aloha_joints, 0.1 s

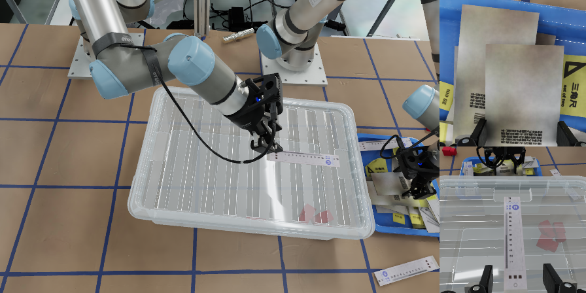R joints 115 -67 92 -141 -55 -51, 521 187 254, 7 67 -74, 100 -9 1, 56. L joints -53 -117 -105 -48 91 124, 547 625 43, 0 3 -100, -100 -3 0, 73. Camera 870 7 830, -49 6 -87, 2 100 6
[-0.926, -2.036, -1.826, -0.831, 1.592, 2.169, 0.84, 2.011, -1.162, 1.606, -2.462, -0.952, -0.896, 0.64]

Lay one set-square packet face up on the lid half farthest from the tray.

[-0.926, -2.021, -1.818, -0.852, 1.592, 2.169, 0.71, 2.010, -1.175, 1.591, -2.431, -0.951, -0.897, 0.68]
